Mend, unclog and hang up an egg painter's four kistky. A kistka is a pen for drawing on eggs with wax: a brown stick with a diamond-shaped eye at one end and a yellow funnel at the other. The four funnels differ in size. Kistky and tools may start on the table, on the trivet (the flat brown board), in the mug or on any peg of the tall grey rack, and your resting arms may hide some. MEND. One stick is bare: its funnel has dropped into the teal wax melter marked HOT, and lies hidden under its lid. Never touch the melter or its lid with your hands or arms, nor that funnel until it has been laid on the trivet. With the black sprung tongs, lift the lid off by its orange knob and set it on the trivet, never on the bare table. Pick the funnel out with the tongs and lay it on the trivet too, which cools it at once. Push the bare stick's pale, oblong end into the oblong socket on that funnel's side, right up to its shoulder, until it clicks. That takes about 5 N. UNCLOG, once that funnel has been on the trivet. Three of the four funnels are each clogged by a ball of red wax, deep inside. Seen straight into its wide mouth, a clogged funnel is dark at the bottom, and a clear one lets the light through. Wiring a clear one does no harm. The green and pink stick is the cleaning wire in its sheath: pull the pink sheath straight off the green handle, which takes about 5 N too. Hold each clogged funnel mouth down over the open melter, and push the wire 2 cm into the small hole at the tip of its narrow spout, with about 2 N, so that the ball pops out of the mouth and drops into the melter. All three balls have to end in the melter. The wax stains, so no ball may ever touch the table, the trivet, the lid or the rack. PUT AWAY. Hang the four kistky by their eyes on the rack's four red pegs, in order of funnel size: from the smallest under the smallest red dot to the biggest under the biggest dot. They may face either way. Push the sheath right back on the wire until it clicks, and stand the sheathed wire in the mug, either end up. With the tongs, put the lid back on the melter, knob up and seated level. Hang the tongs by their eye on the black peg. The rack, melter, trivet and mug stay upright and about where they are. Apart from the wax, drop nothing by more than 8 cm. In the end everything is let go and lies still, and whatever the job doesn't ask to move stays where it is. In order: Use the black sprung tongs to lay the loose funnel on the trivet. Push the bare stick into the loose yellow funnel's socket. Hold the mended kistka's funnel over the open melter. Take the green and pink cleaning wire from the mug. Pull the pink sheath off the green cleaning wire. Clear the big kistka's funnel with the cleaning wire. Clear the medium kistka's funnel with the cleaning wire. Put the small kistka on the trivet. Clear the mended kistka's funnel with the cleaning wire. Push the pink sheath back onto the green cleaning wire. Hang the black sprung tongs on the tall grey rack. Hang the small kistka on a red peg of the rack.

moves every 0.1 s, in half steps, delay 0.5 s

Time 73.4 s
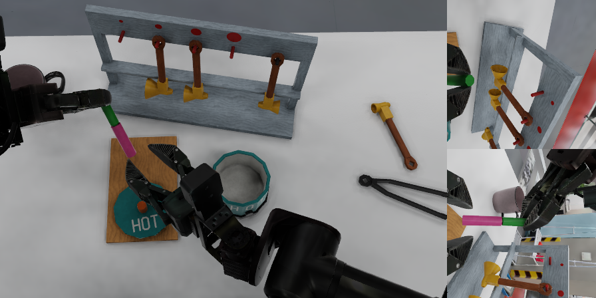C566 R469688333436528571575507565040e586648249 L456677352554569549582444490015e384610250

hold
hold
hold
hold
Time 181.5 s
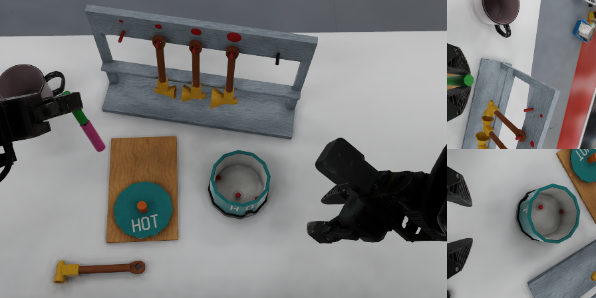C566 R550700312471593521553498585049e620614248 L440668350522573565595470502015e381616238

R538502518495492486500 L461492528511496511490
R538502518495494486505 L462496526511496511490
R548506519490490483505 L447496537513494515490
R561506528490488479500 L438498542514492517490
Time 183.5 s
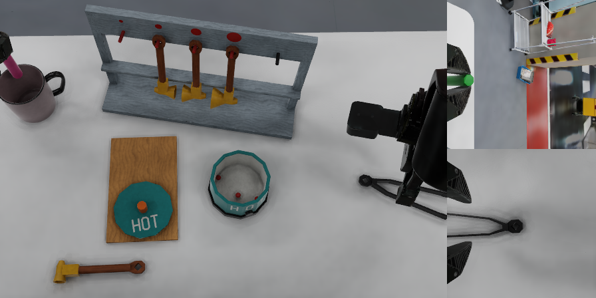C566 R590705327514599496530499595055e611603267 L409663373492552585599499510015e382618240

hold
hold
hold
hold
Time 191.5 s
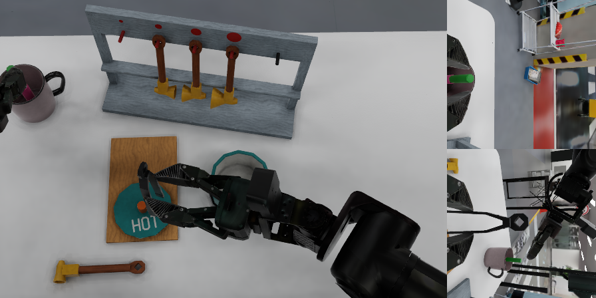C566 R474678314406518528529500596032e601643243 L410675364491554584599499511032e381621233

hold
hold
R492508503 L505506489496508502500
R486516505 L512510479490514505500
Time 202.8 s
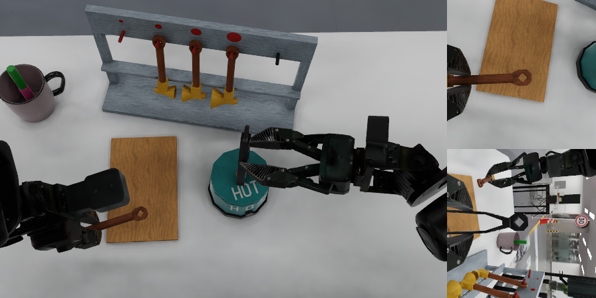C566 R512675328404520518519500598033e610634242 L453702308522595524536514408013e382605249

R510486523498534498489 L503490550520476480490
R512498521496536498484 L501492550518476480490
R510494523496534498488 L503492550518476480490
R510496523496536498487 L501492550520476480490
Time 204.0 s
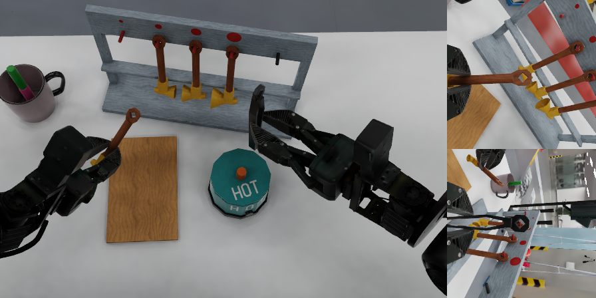C566 R518668342432525569572502569018e616632233 L457692342532557576583522449013e381615240

R506518522496536498490 L505494552520478480490e544564502
R504520524498536500490 L501494552520476480490
R507522525498536498490 L505494552520476480490
R507530525496536498490 L504492546518478482490
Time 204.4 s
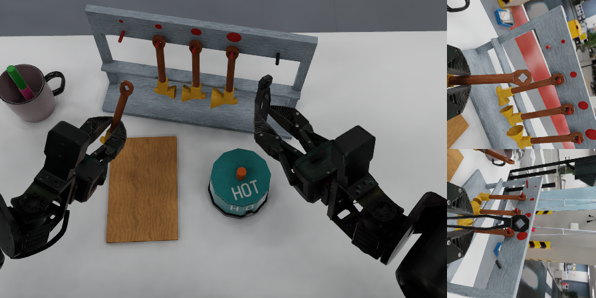C566 R521671347454527585588503547018e610639231 L458689353525540588593515466013e387624241

R507528525496534498490 L504496538515482485490
R504520516498520500490 L498498522507490491490
R503514514500518500490e454524500 L497502508
R510516515498522498490e450524501 L496500502
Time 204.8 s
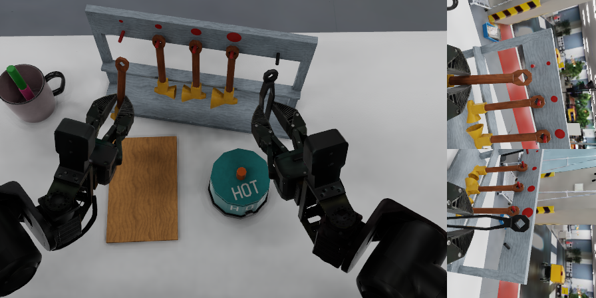C566 R523676352479530593598502522018e600647232 L459687364515523596599505484013e396635243

R503520512496520500490
R505512514498516498490
R507508513500514498490
R505506512500512500490
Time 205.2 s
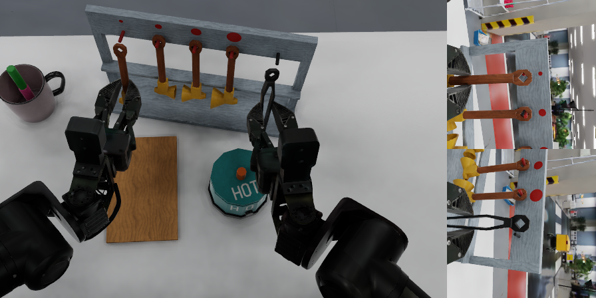C566 R525680355495531595600501505018e589653233 L460686368510518598599501490013e402640245

R505510510500512500490
R505508510500514500490
R503508508500510498490
R499502506
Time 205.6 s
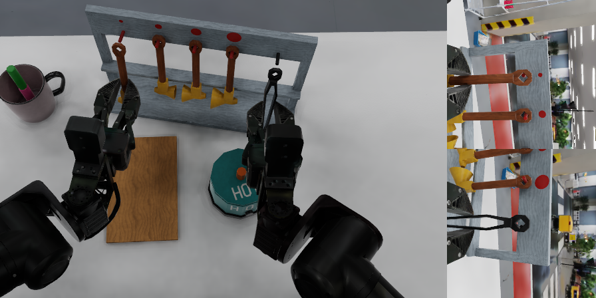C566 R526684357506533594600500493018e582656234 L460686368510518598600500490013e402640245

R500498504
R502496502
R502496502
hold
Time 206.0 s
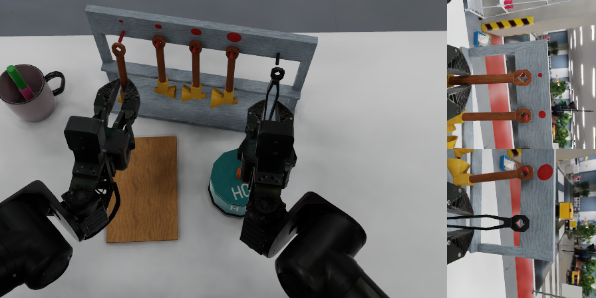C566 R526686359513533593599500486018e578657235 L460686368510518598600500490013e402640245

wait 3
R500500504 L496502502498500500490
R501502506 L495504507494500501490
R501504510502500500490 L497502510
R499502514504498502490 L500492516
R499502512 L501496514
R501504510 L501498514
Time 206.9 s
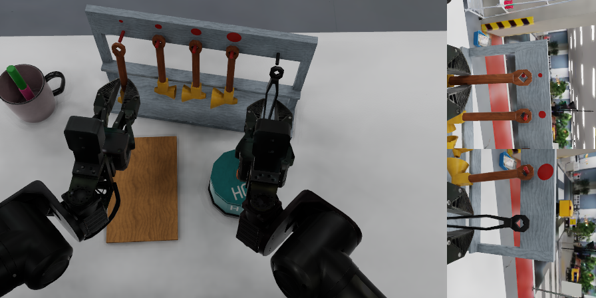C566 R526685359514533594599500486018e577657236 L460687368510518598600500490013e402640245

R501502512 L504498516
R499502512 L502498518
R501500512 L502498518
R501502512e506494518 L502498518
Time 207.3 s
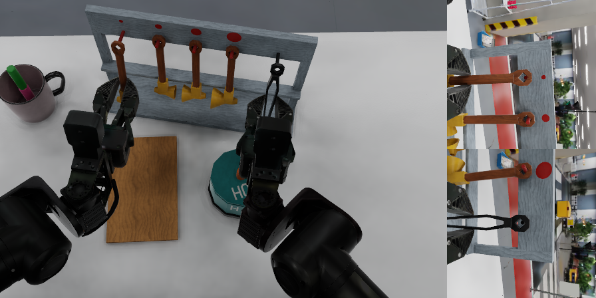C566 R527686361513531594599500486018e576657236 L459687370509520597600501490013e402639246

R501502514e506492518 L504498516
R503502514 L502498516
R503504514 L502498516
R501504512 L501498514
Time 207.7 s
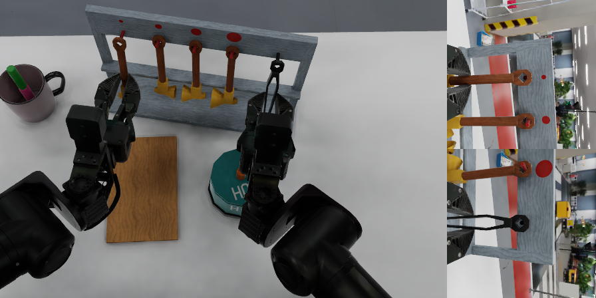C566 R527686363513531594599500487018e576657238 L459688372510520597600501490013e404640248

R499502512 L501498508
R499502512 L500496504
R501500508 L500496504
L500496504
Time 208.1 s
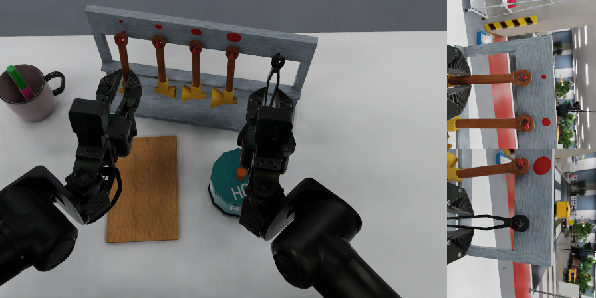C566 R528687366513531594599500487018e576656241 L460688375509520597600501490013e406640249

L502496502
L502498502
hold
hold
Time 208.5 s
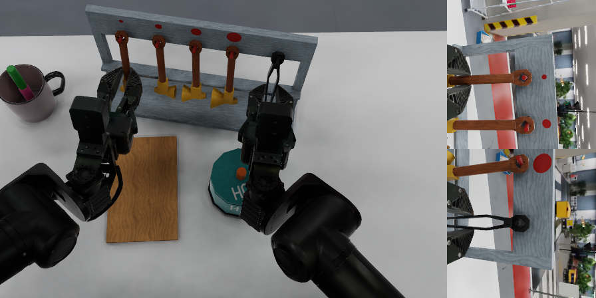C566 R528687368513531594599500487018e576656242 L460688376509520597600501490013e406640249

hold
hold
R500500500502500500536 L500500500500500500519
R500500500502500500536 L500500500500500500519
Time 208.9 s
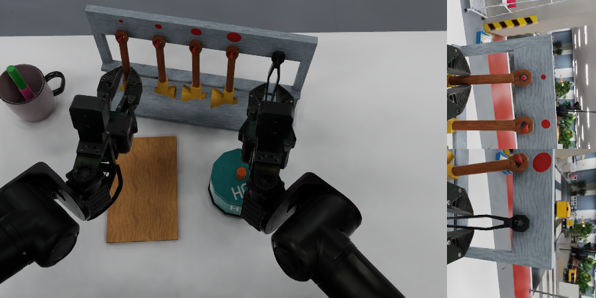C566 R528687368513531594599500487018e575656242 L460688376510520597600500490013e406640250

R500504500500500500531 L500500500500500500517
R498504498500500500513 L500500500500500500508
hold
hold
hold
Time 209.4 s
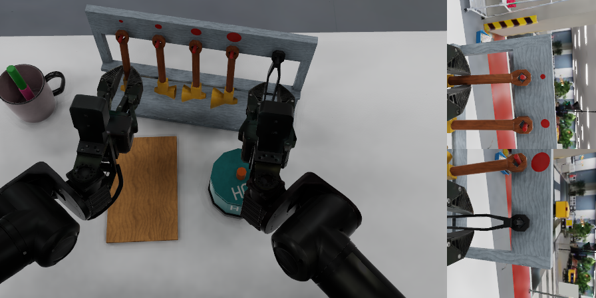C566 R528686368513530594599500486040e575656242 L460688376510520597600500490024e406640250

hold
R499496488 L499498488
R498492476 L497494474
R500486456 L491492451
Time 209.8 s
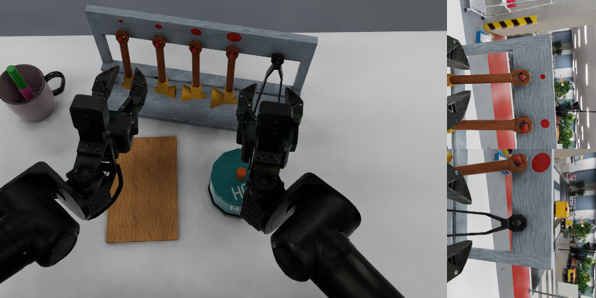C566 R527687368513530594599500486053e576656241 L460688376510520597600500490031e405640249

R504482441 L487492433
R527482445 L473492430498500500507
R548486455 L462490437498500500507
R551488469 L463494451498500500506
R554488473500500498508 L459494454498500500511
R564488474500500500508 L453492452498500500510
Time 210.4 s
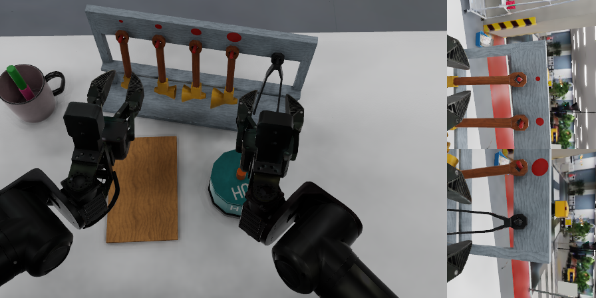C566 R528684359513530595599501486053e580656236 L457685367509520598600500491031e399638244

R572488475500502500506 L445492451498500502507
R570488473500500500506 L449492451500500500512e461470454
R568486473 L449490449500500500510e463468453
R570486473e546472457 L447490451498500500507
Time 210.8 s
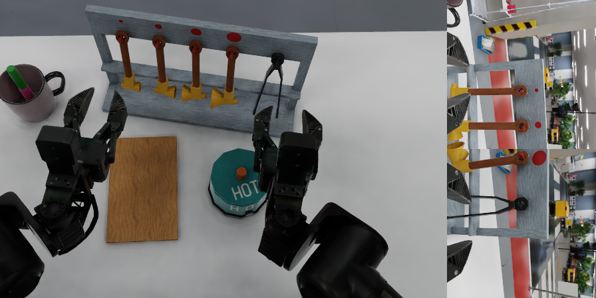C566 R536682353512530594599500487054e589654230 L451682359509520598600500491039e391633238

R568486473500502498505e542472456 L447488453498502500511
R566490473500502498505 L451490455500500500510
R556490478 L458494460500500500508
R544492482 L469498467
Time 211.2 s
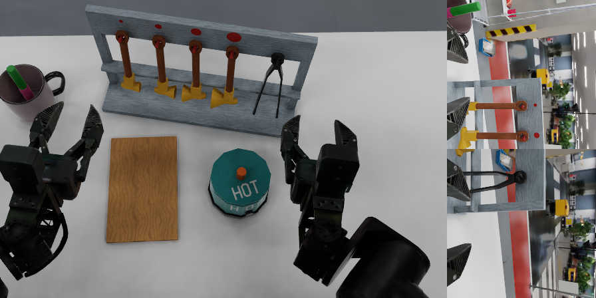C566 R550679348512530594599501487062e600649223 L440680350509520598600500491052e384626230

R535492487 L473498472498500502507
R527494489 L480500476498500500506
R523494492 L484500479498500500505
R519494492 L486504483
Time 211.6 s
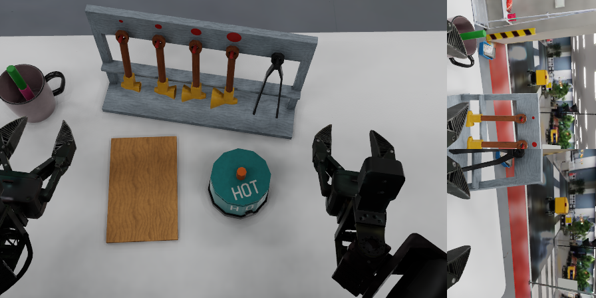C566 R562677343513530594599500486067e608643217 L430676342509519598600500491063e378619224

R516494494 L488502485
R514496495 L490502485
R514496495 L490502485
R516496494 L490502485
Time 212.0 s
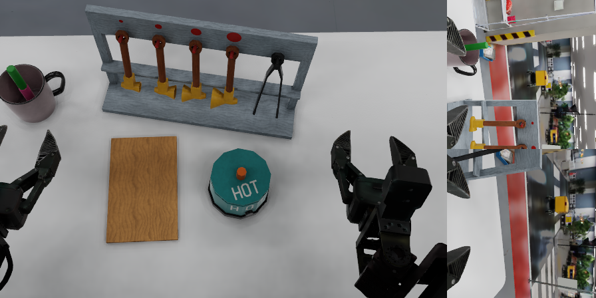C566 R568676340513530594599500486068e613638213 L425675338509520598600501491069e376614221

R512494497 L493504489
R506496499 L497504492
L501506494
L501504494
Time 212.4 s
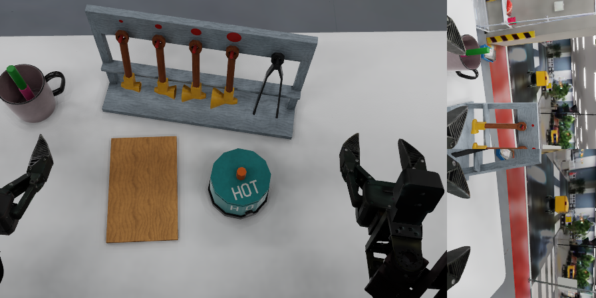C566 R570676339513530594599500486068e615636212 L423674336509520598600501491069e375612220

L501504494
L502504496
L500504496
hold
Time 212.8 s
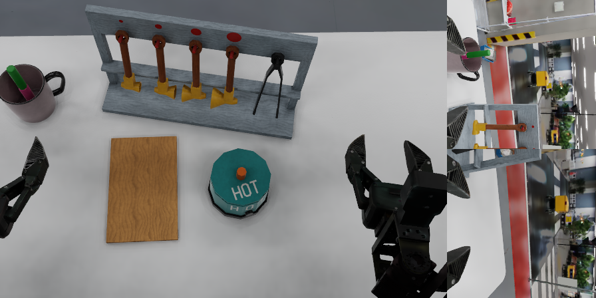C566 R572676339513530594599500486068e616635212 L422674335509520598600501491069e374611220

hold
hold
hold
hold
hold
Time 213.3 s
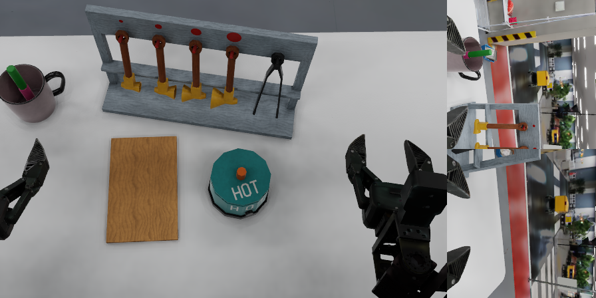C566 R572675339513530594599500486068e616635212 L422675335509521597600501491069e374611220

hold
hold
hold
hold
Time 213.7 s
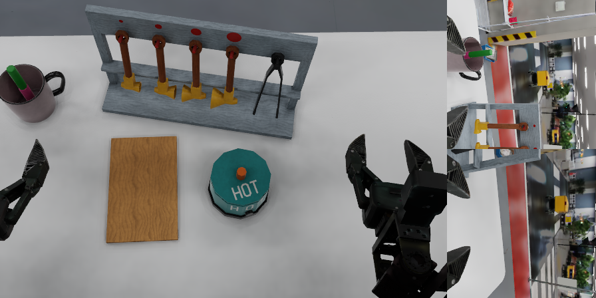C566 R572675339513530594599500486068e616635212 L422675335509521597600501491069e374611220

hold
hold
hold
hold
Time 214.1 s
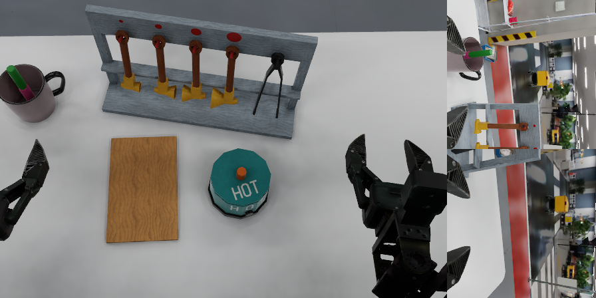C566 R572675339513530594599500486068e616635212 L422675335509521597600501491069e374611220

done
